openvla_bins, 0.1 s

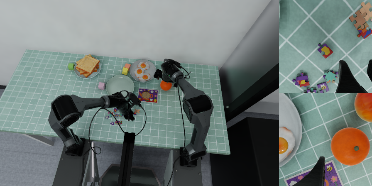R 165 -72 1032, 10 25 96, 88 43 -21, 99. L -71 121 999, 9 38 92, 64 69 -35, 31. Camera 979, 2 -46 -89

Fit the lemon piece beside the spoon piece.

128 128 128 128 128 128 255 126 127 128 127 127 127 79
